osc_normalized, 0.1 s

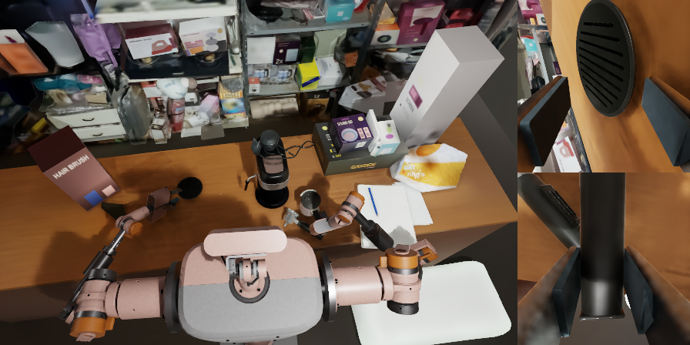R 304 -294 86, 24 6 -97, 24 -97 0, 25. L 520 330 44, 65 -55 -52, -41 33 -85, 49. Camera -150 -23 1301, 52 -2 -85, -6 -100 -1

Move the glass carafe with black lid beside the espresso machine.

[-0.001, 0.002, 0.009, 0.000, 0.000, 0.000, 1.00, -0.014, 0.009, 0.010, 0.000, 0.000, 0.000, -0.22]
